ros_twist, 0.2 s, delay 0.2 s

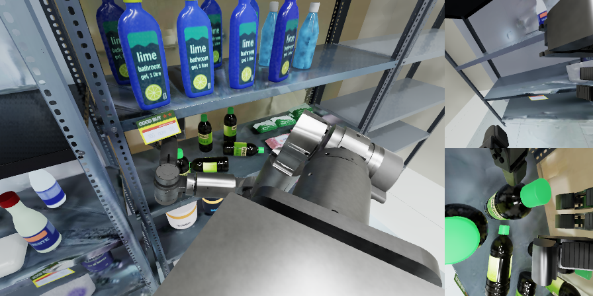R 556 -510 180, 33 -8 -94, -14 98 -14, 60, tips -59 -58 142, -75 -126 141, -51 -145 140, -5 -90 65. L 444 392 -49, 83 33 -45, 32 -94 -11, 129, tips -62 47 147, -95 192 126, -74 219 119, -11 105 32. Base. Head -59 38. Camera 26 -49 655, 41 -68 -61, -85 -52 0

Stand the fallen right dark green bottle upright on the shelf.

right_twist: {linear: {x: -0.069, y: -0.019, z: 0.060}, angular: {x: 0.00, y: -0.02, z: 0.00}}
right_gripper: {position: 0.064}
right_thumb: {thumb_x: 0.000, thumb_y: 0.000, thumb_z: 0.000}
right_index: {index_x: 0.000, index_y: 0.000, index_z: 0.000}
right_middle: {middle_x: 0.000, middle_y: 0.000, middle_z: 0.000}
right_ring: {ring_x: 0.000, ring_y: 0.000, ring_z: 0.000}
left_twist: {linear: {x: 0.000, y: 0.000, z: 0.000}, angular: {x: 0.00, y: 0.00, z: 0.00}}
left_gripper: {position: 0.129}
left_thumb: {thumb_x: 0.000, thumb_y: 0.000, thumb_z: 0.000}
left_index: {index_x: 0.000, index_y: 0.000, index_z: 0.000}
left_middle: {middle_x: 0.000, middle_y: 0.000, middle_z: 0.000}
left_ring: {ring_x: 0.000, ring_y: 0.000, ring_z: 0.000}
cmd_vel: {linear: {x: 0.000, y: 0.000}, angular: {z: 0.01}}
head: {pan: 0.00, tilt: 0.00}
